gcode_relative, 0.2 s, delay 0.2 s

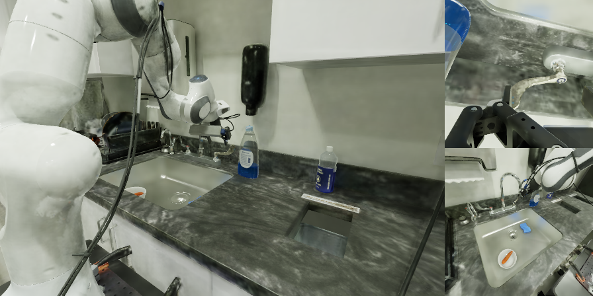R 724 135 136, 54 11 -84, -22 98 -1, 79. Camera -100 -441 395, 80 54 -27, 56 -83 0

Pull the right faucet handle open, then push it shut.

G91 G1 X-0.8 Y-0.1 Z0.3 A0.0 B0.4 C-0.1 S87.5
